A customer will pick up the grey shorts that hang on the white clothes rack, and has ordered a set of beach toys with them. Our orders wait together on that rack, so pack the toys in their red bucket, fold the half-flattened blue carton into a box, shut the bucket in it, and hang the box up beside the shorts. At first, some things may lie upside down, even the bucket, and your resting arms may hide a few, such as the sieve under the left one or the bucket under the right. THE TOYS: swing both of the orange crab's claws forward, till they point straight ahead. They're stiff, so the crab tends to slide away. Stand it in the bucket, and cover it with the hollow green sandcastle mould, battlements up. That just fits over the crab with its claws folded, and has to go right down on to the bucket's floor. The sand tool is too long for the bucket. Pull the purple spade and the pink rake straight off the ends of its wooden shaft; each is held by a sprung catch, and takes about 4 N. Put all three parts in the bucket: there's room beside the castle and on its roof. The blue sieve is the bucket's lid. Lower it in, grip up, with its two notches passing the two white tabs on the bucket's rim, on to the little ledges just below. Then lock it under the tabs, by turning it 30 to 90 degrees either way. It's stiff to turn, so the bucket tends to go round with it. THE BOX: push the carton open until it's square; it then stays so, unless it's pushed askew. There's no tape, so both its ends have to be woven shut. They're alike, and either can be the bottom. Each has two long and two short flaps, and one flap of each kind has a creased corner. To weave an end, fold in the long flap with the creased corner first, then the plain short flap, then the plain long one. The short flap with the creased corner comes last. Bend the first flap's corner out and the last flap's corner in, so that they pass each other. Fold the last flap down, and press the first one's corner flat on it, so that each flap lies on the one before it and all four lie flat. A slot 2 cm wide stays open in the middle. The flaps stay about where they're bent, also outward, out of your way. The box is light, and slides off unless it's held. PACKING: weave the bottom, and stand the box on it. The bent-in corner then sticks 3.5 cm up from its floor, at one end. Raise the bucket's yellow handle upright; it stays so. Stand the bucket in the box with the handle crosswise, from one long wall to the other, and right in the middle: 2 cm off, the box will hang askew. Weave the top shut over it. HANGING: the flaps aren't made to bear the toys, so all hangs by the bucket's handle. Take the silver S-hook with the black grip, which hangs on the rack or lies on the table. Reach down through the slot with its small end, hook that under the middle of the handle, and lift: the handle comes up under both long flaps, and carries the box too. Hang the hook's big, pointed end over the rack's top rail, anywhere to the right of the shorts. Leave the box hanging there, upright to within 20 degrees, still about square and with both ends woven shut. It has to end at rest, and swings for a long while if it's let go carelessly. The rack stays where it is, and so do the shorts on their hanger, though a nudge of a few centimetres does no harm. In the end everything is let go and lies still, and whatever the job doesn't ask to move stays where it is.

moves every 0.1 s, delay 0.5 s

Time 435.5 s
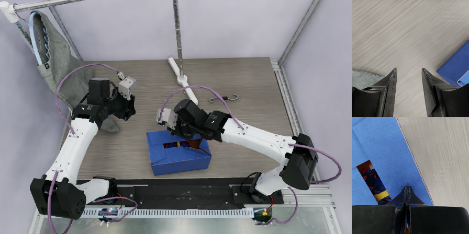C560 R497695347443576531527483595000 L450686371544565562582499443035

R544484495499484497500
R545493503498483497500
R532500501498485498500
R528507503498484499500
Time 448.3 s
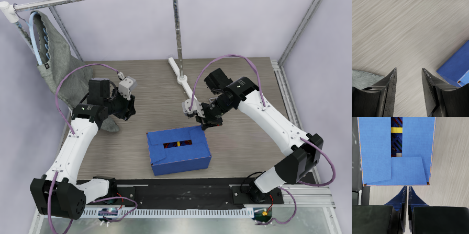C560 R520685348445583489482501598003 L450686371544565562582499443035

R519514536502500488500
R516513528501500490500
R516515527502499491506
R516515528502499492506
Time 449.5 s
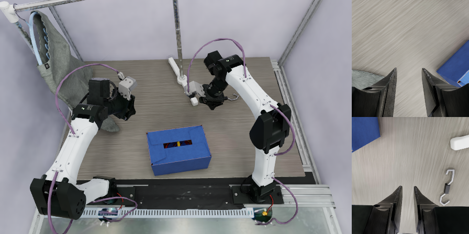C560 R533698381468595496486499599018 L450686371544565562582499443035

R511518541508497498500
R510516536507497498500
R511519537507497498500
R511519536507497498500
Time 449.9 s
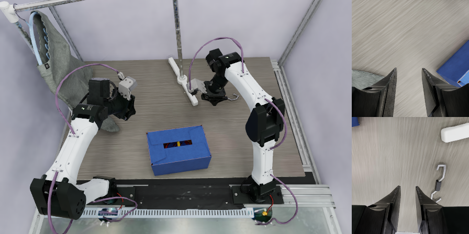C560 R536703390471596498484497599023 L450686371544565562582499443035

R511519537507497499500
R510517532506497499500
R509516527505498499500
R507513522504498500500
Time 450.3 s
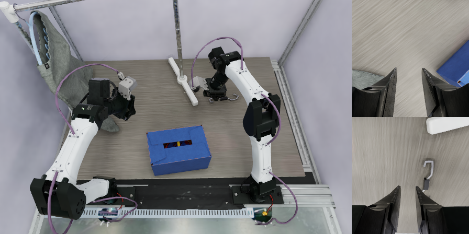C560 R539708400473596502483493598023 L450686371544565562582499443035

R505511519504498500500
R504510516503499500500
R504509513
R502508511
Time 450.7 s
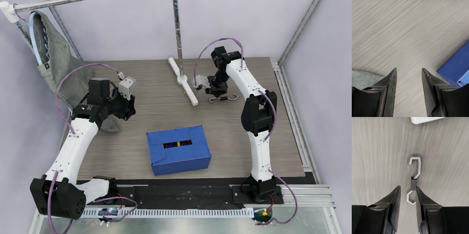C560 R543714409473596506481489597023 L450686371544565562582499443035

R502507510
R502507510502500501500
R503508510
R502507508
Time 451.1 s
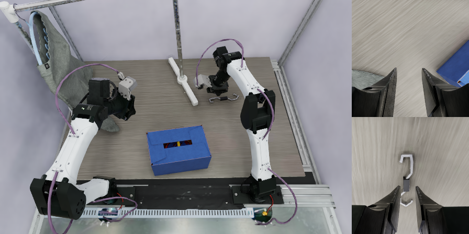C560 R545718415473596508479486597023 L450686371544565562582499443035

R501505506
R499503504
R498502503
R497501503
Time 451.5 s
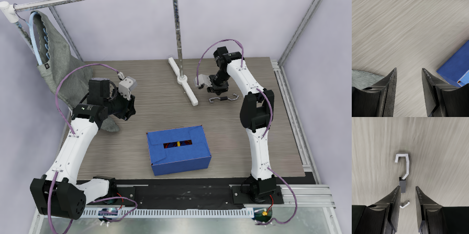C560 R546720417473596509479485597023 L450686371544565562582499443035

R497501502
R498501502
R498502502
R498502502
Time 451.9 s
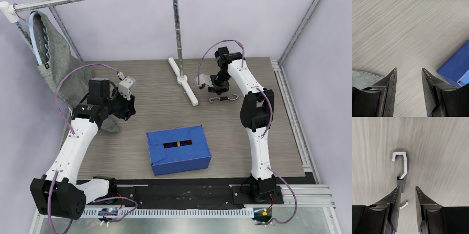C560 R547721418473596509480485597023 L450686371544565562582499443035

R498502502
R498502502
R498502502
R498502501
R498502501
R498501501
R498501500
R498501500
R498502500
R498502500
R498501500
R498501500
R498501500
R498501500
R498502500
R498501500
R498501500
R498509499498502500500
R499516498495504499500
R498521497494505499500
R497522496493505499500
R496519496495504499500
R494515500497503500500
R493514501
R494514502
R494512501500501500500
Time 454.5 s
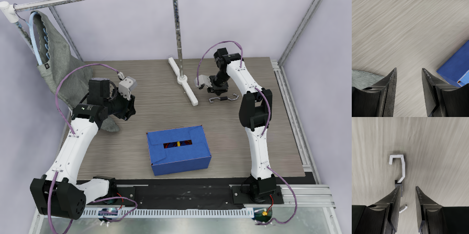C560 R546725419473596508481487597023 L450686371544565562582499443035

R494511499
R494512497
R494515495
R495511493
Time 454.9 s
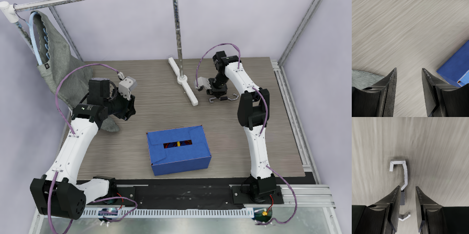C560 R546730419474596505483490598023 L450686371544565562582499443035

R496508491497499499500
R496507490496499499500
R496507490496499499500
R496507490496499499500
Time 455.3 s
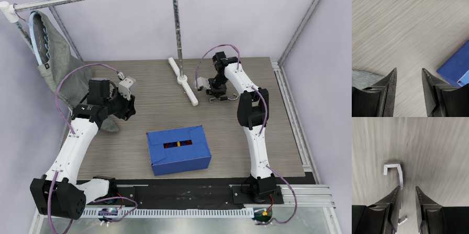C560 R546732420473596507483488598023 L450686371544565562582499443035

R496506490496499499500
R496506490496499499500
R496507490496499499500
R496507490496499499500
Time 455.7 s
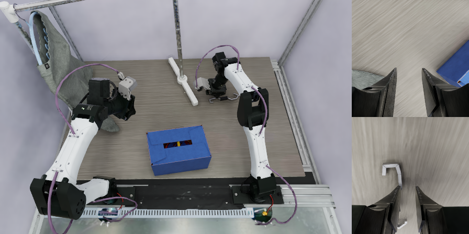C560 R546732421473596508483488598023 L450686371544565562582499443035

R496506490496499499500
R496506490496500499500
R496507490496500499500
R496506490496499499500
R496506490497499499500
R496507490496499499500
R496507490496499499500
R496506490496499499500
R496506490496499499500
R496506490496499499500
R496506490496499499500
R496506490496499499500
R496506490496500499500
R497506491497500499500
R498506492497500499500
R499506492497500499500
R499506492497500499500
R499506492497500499500
R500496495498499499500
R500487498499498500500
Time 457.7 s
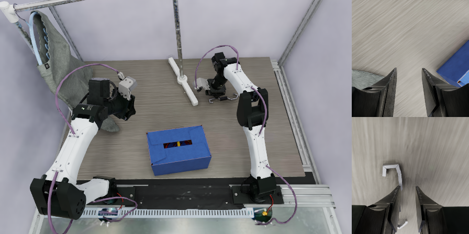C560 R545732420474596507483488598023 L450686371544565562582499443035

R500487500500499500500
R499488504502501501500
R498492501501501500500
R497493498500501500500
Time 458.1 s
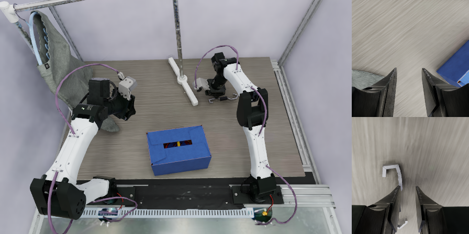C560 R545732420474596507483488598023 L450686371544565562582499443035

R496493495499501500500
R495492495499502500500
R494491498500501500500
R494491500501500500500
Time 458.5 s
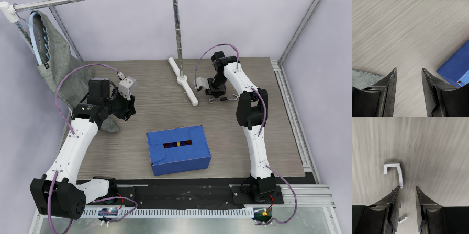C560 R545731419474596505482490598023 L450686371544565562582499443035

R496491503
R498493503
R499494503
R500495504
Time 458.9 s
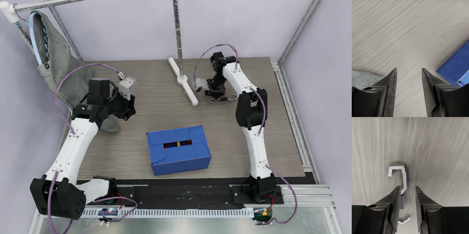C560 R544731417475597503481492598023 L450686371544565562582499443035

R500495504
R499494504
R499494504
R499494504
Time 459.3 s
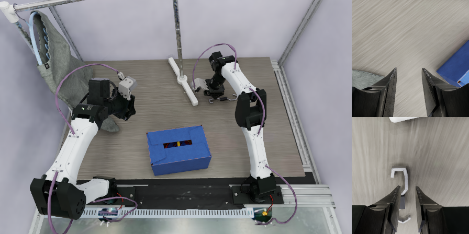C560 R543730417475597502481493598023 L450686371544565562582499443035

R499494505
R499494505
R499495504
R500498503
R500498502
R500498502
R500498502
R500498502
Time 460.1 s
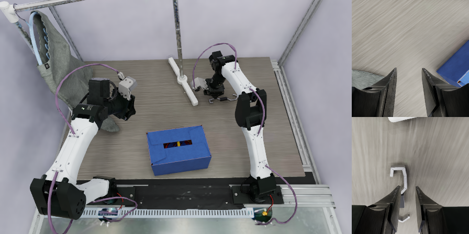C560 R543729417474597503481492598023 L450686371544565562582499443035

R500498502
R500498502
R500498502
R500498502
R500498502
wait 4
R501501501502498501500
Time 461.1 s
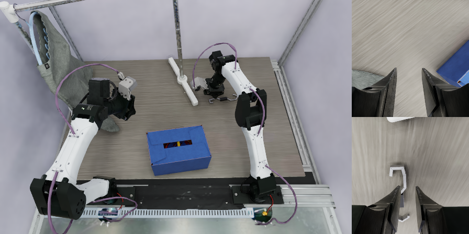C560 R543728418474597503481491598023 L450686371544565562582499443035

R502503501503496501500
R502503498502498500500
R503499496500500500500
R502491499
R501488501503500501500
R501492503504500501500
R501495504504500501500
R501497504504500501500
R501498503504500501500
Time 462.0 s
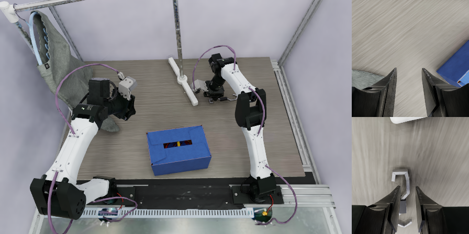C560 R543732416475597501481494598023 L450686371544565562582499443036

R501498502503500501500
R501498501503500501500
R501497502503500501500
R501499502503500501500
R501498501
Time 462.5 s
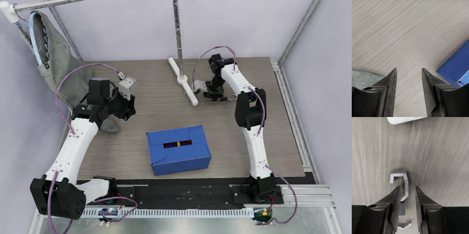C560 R543734417475597502481493598023 L450686371544565562582499443036

R502497499502500501500
R502497500
R502497500
R502497500
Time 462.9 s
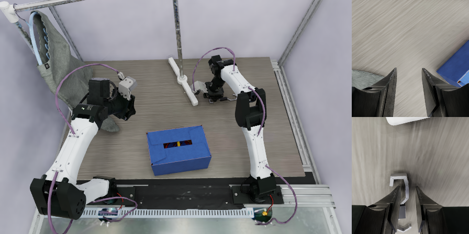C560 R543735417475597502481493598023 L450686371544565562582499443036

R502497500
R502497500
R501497500
R501497499
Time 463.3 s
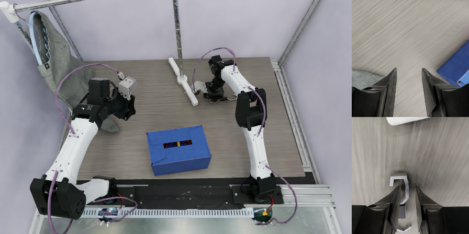C560 R543735417474597503481492598023 L450686371544565562582499443036

R500497499
R500497499
R500497499
R500497499
R500497499
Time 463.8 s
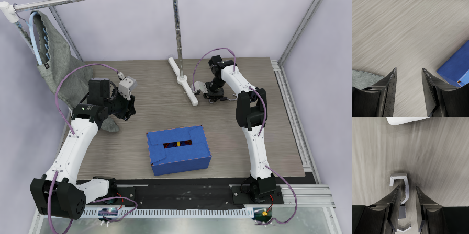C560 R543735417474597504481491598023 L450686371544565562582499443036

R500497499
R500497499
R500498499
R500497499
R499498499
R499498499
R499498499
R500498499
R500497499
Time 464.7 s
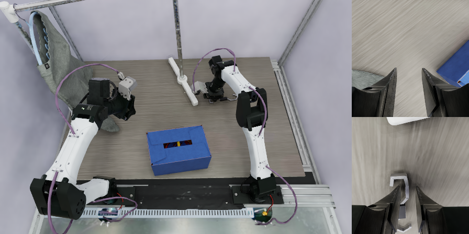C560 R543735417474597504481491598023 L450686371544565562582499443036

R500498499
R499498499
R499498499
R499498499
R499499500500500500489
R499500501500500500489
R500500500500500500480
R500499499500500500487
R500499499500500500493
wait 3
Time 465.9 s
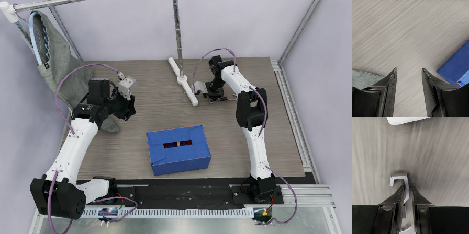C560 R543735417474597504481491598010 L450686371544565562582499443036

R500484498499500500496 L507498498502506502500
R501469497 L513495496504512505500
R501463496498500500496 L515494496504515506500
R493461489496506504496 L520491494506520507500
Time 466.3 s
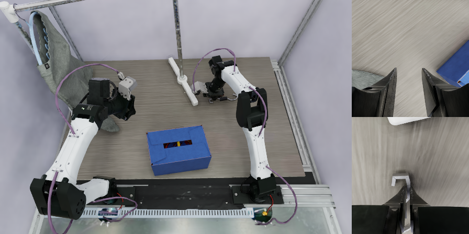C560 R543735417474597504481491598005 L450686371544565562582499443036

R486467477491512508496 L523488493507523508500
R481471465486517510496 L527486491509526509500
R477467463485521512496 L529486489509529509500
R474464462485522513496 L528487488509529509500
R473464461484523513496 L527488487509530509500
R475467460482524513496 L527489486509529509500
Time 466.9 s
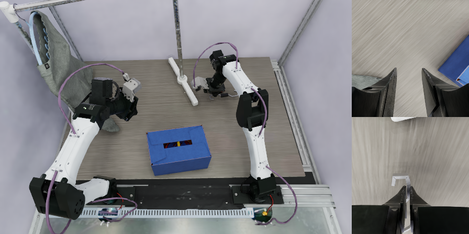C560 R543726416473596503482492598005 L453685370547565559575506434036

R476469462481525512496 L527489486510529509500
R478471464480525511496 L527489486510528509500
R479470466481525510496 L526489486510528509500
R479470467481525509496 L525490485510527509500
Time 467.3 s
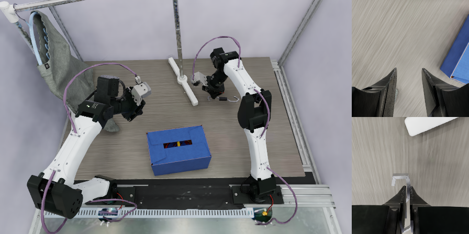C560 R538716406463593498503504600005 L461681368557564551552520417036

R480470468481526509496 L524490485510527508500
R479469471481526509496 L523491484510527508500
R478471474481527509496 L523491484510527509500
R476472477482527508496 L523492484510527509500
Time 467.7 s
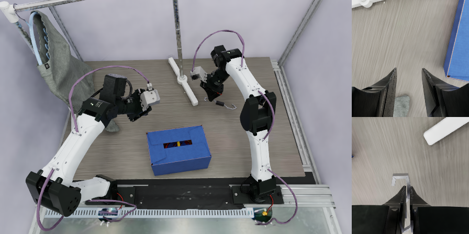C560 R533709398455589494522517596005 L468678365562565544531531410036

R474474478481527508496 L522492483510527510500
R470474481482527509496 L520494483510526510500
R467474484483527510496 L518494483510526510500
R464476483482526509496 L517495483510526511500
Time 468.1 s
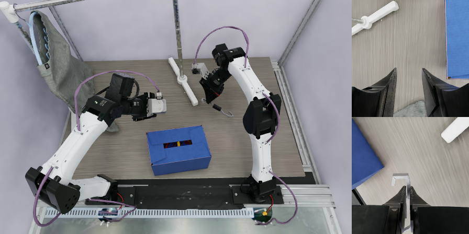C560 R529701390448585493542533585005 L474675362566566535506542410036

R462476482482525509496 L515495483511525511500
R458477480481523508496 L515495483511525512500
R456478477480522508496 L513496482511525512500
R465482485485517507496 L507498487508518510500
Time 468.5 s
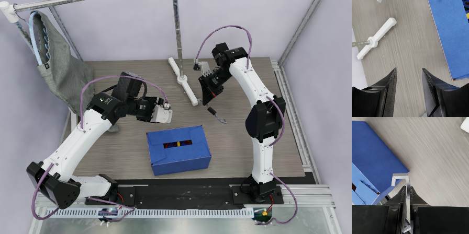C560 R524694383443582493559547565005 L481673359568569526481551416036

R466484484485515507496 L505500488507517509500
R469485485486513507496 L503501489506515509500
R468487484486512507496 L505499489506515509500
R473488487489508506496 L504499490504512507500
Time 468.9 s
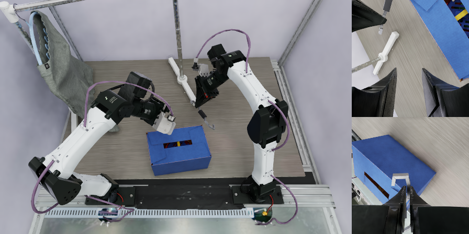C560 R515688376438578493569559542005 L487670354567572518457557430036

R476488489491507505496 L503500490503510506500
R480489492492506504496 L502501491502508505500
R482491491493505504496 L503500491502508504500
R483492491494504504496 L503500492502507504500
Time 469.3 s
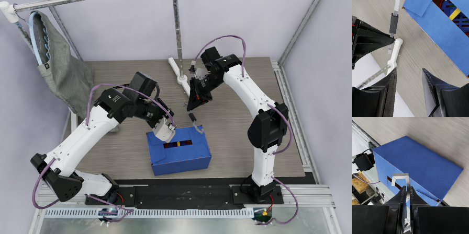C560 R507685370434575490572566522005 L489669352565575512443559443036

R485492492495503504496 L502500493501506504500
R486492494496503503496 L502500494501506503500
R486492495497502503496 L502500494501505503500
R486493494497502503496 L502501493500505503500
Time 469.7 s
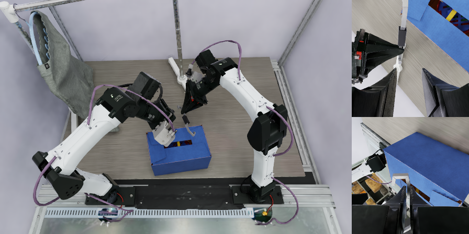C560 R502684365433573488572568511005 L491668350563577510436559451036

R487494495497502503496 L502500493500505503500
R490495497498501503496 L501501494500504503500
R492494500499501504496 L500501495499503503500
R493495501500500504496 L499502495499502503500
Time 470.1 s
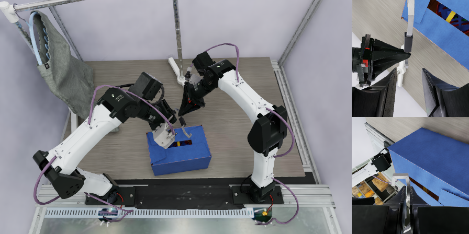C560 R499683362432572486572569504005 L492668349563577508433559455036

R493495501501500504496 L499502495499502502500
R493495501501500503496 L499502496
R493495502501500503496 L499502495
R493494502501500503496 L499502495
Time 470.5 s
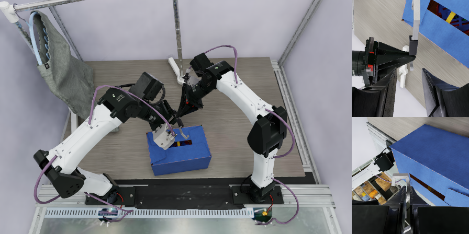C560 R497682361432572485573569501005 L493667348563577507431560458036

R493495502501499503496 L499502495
R493495502501499503496 L499502495
R493495502501499503496 L499502496
R493495502501499503496 L499502496
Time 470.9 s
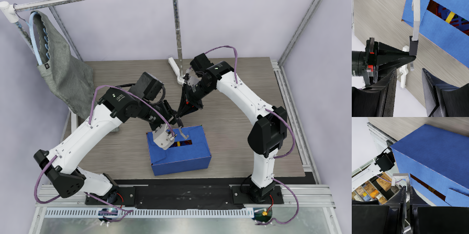C560 R497683360432572485573569500005 L493667348563578507431559459036

R493495502501499503496 L499501497
R493495502501499503496 L500501497
R494495502501499503496 L500500497
R494495503502500503496 L500500498
R496497504
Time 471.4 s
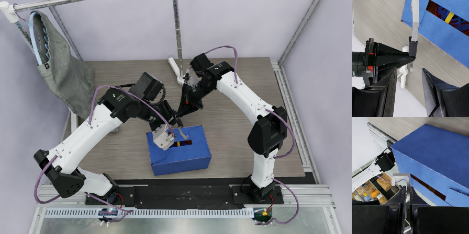C560 R497682360432572485573569500005 L493668348562578506430559459036

R497498504
R498498502
R498498502
R498499501
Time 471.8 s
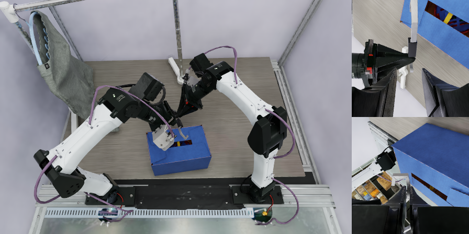C560 R496682360431571484572570500005 L493668347562578506430559459036

R498499501
R499499501
R499499501
hold
